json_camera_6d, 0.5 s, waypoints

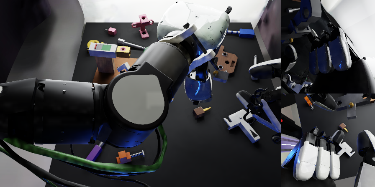R 188 -15 404, -31 -17 94, 46 -89 -1, 27, tips 40 98 67, 43 46 72, 23 74 4, 38 72 -9, 49 71 -26. L 116 -41 417, 71 40 58, 30 -92 26, 62, tips 31 -116 77, 32 -27 80, 17 -76 7, 31 -76 -4, 42 -80 -24. Camera 463, -3 -56 -83
{"right": {"position": [0.188, -0.015, 0.404], "rotation": [-0.831, -0.430, -0.354, 0.464, -0.886, -0.012], "gripper": 0.027, "thumb": [0.040, 0.098, 0.067], "index": [0.043, 0.046, 0.072], "middle": [0.023, 0.074, 0.004], "ring": [0.038, 0.072, -0.009], "little": [0.049, 0.071, -0.026]}, "left": {"position": [0.116, -0.041, 0.417], "rotation": [-0.634, 0.016, 0.773, 0.299, -0.917, 0.265], "gripper": 0.062, "thumb": [0.031, -0.116, 0.077], "index": [0.032, -0.027, 0.080], "middle": [0.017, -0.076, 0.007], "ring": [0.031, -0.076, -0.004], "little": [0.042, -0.080, -0.024]}}

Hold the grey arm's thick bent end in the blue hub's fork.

{"right": {"position": [0.188, -0.015, 0.404], "rotation": [-0.831, -0.430, -0.354, 0.464, -0.886, -0.012], "gripper": 0.034, "thumb": [0.040, 0.098, 0.067], "index": [0.043, 0.047, 0.072], "middle": [0.023, 0.074, 0.005], "ring": [0.038, 0.072, -0.009], "little": [0.049, 0.071, -0.026]}, "left": {"position": [0.139, -0.036, 0.433], "rotation": [-0.610, -0.066, 0.790, 0.363, -0.909, 0.204], "gripper": 0.019, "thumb": [0.031, -0.116, 0.077], "index": [0.032, -0.027, 0.080], "middle": [0.017, -0.076, 0.007], "ring": [0.031, -0.076, -0.004], "little": [0.042, -0.080, -0.024]}}
